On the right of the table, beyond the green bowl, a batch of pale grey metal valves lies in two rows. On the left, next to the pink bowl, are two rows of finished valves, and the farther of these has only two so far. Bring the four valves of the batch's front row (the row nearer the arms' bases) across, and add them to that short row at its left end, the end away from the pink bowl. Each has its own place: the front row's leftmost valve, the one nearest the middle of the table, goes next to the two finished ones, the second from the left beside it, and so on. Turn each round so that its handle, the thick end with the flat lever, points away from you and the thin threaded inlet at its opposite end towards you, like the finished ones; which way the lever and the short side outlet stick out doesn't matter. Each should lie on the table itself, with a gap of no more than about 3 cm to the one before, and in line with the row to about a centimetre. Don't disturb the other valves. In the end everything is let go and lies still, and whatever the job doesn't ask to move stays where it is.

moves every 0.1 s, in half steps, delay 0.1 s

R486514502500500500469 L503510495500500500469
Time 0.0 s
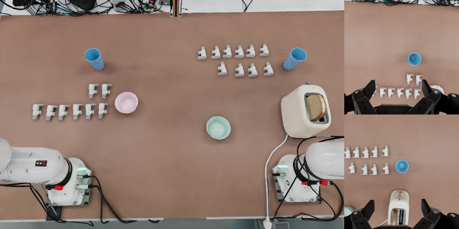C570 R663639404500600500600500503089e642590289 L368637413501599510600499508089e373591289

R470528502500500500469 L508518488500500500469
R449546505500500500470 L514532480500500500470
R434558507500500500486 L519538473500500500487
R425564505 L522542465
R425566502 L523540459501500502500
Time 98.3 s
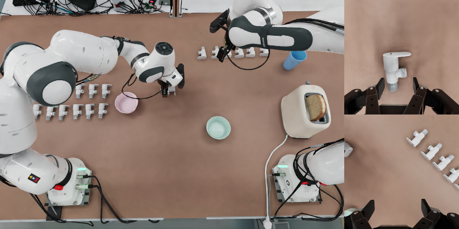C570 R559704395500600500569500572088e622596301 L485753375498600499502500400058e409617318

L518520508
L519518510
L519518510
L518516508
L514512509
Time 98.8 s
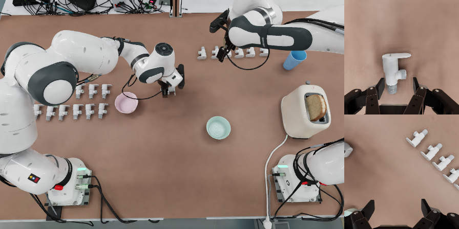C570 R559705395500600499569500572088e622596301 L486755375499600499502499400058e409618319

L511506509
L507502508
L504498505
hold
L499496498
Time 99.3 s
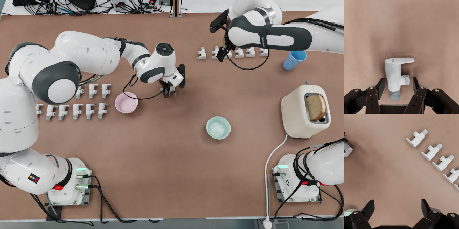C570 R559705395500600499569500572088e622596301 L487756376500600500502500400058e410619320

L497498497
L497498497
L497498497
L496498495
L496498495
L496498495
L496498495
L496498495500500500460
L496498495500500500460
L496498495500500500460
L496498495500500500460
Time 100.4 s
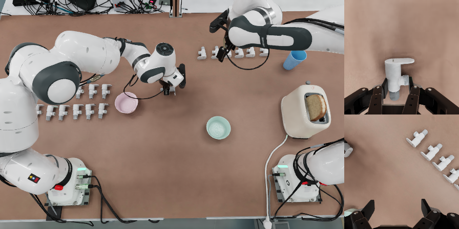C570 R559705395500600499569500572088e622596301 L488756376500600500502500400041e410619320

L496498495500500500460
L496498495500500500460
L496498495
L496498495
L497498497
hold
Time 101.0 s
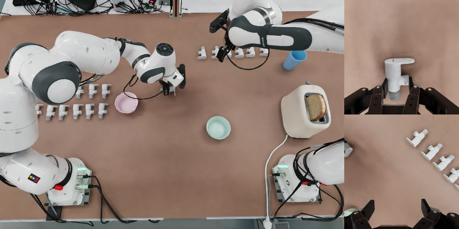C570 R559705395500600499569501572088e622596301 L487756376500600500502500400041e410619320

L498478501
L500456503
L491430502
L483408502
L460406500500492500490
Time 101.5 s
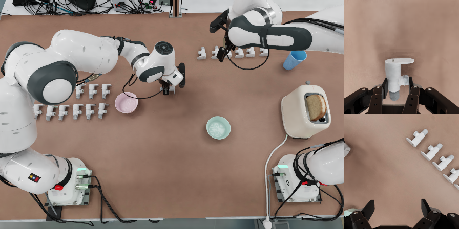C570 R559705395500600499569501572088e622596301 L487752376500600500502500400041e408616319

L442412497498484501490
L424430492497476500490
L414444487496472498490
L412458484495472497490
L412464487496470495490
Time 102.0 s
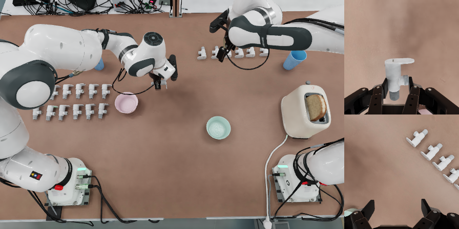C570 R559705395500600499569501572088e622596301 L474739377498600502511502401041e400606312

L416472489498470494490
L418476492499470493490
L418480494499470493490
L418482497499470493490
L418482500502470493490
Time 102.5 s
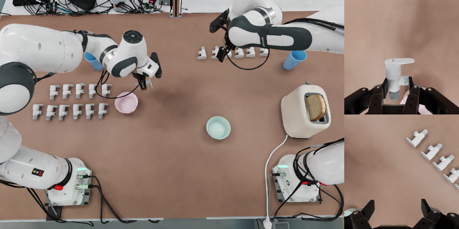C570 R559705395500600499569501572088e622596301 L453737374497600499529500404041e392599304

L419482502502470493490
L421482500502470493490
L422480502502470493490
L422480505503470492490
L420480506503470492490
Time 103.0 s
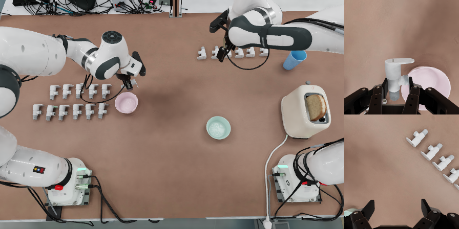C570 R559705395500600499569501572088e622596301 L435737373496600498544500410041e387595299

L420480506503470492490
L422480507503470492490
L423480509505470493490
L423480509505472493490
L423480509505472493490
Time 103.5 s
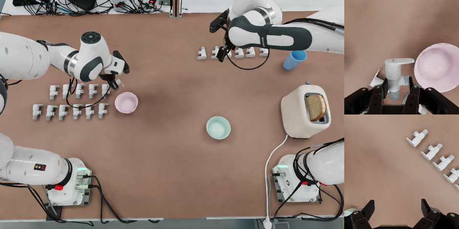C570 R559705395500600499569501572088e622596301 L418738372497600498558500418041e383593294

L423480512505470493490
L423480512506470492490
L421480513506470492490
L421480513506470492490
L420480514505472493490
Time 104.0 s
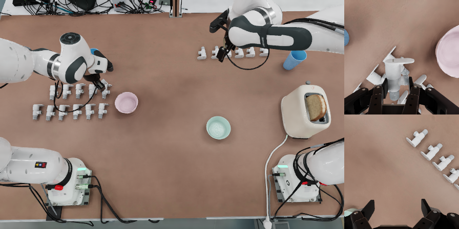C570 R559705395500600499569501572088e622596301 L400738371497600498571501429041e379591290

L421478516505472493490
L419480517506472492490
L419480517506472492490
L419480517508474493490
L418480518508474493490
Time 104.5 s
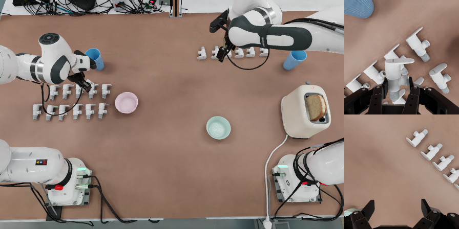C570 R559705395500600499569501572088e622596301 L381737370497600497582501443041e375590287

L418480518508474493490
L416480520506474495490
L415480521506474495490
L413480522506474495490
L412480524506474495490
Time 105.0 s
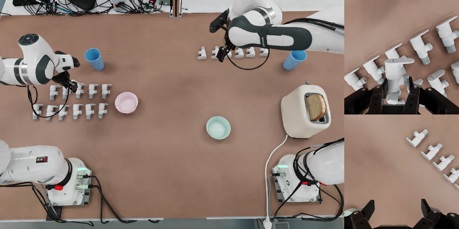C570 R559705395500600499569501572088e622596301 L364737369498600497591501458041e372590286

L410480525507476496490
L409480529507476496490
L409480532507476496490
L405482535507476496490
L403488534507476496490
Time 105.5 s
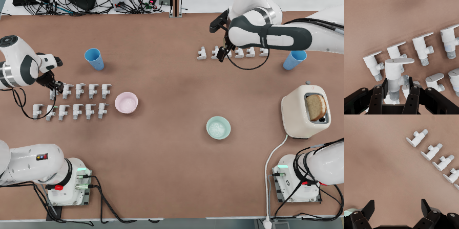C570 R559705395500600499569501572088e622596301 L347737367498600497596501473041e368590286

L401494536505474496490
L400502537505474496490
L399512540505474496490
L401524539505476496490
L401534541503476497490
